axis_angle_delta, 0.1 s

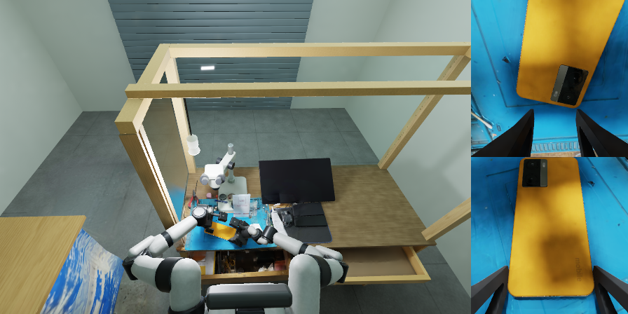R 404 33 14, 24 71 -66, 94 -34 -3, 75. L 444 167 50, 0 0 -100, -100 10 0, 38. Camera -107 33 1132, 69 -2 -72, -2 -100 0

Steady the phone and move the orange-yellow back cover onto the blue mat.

right position: 1.2 -0.1 0.5; rotation: 0.00 -0.15 0.99 3.4; gripper: 6.5
left position: -0.1 -0.1 -0.4; rotation: -0.78 0.31 0.55 0.4; gripper: 3.8
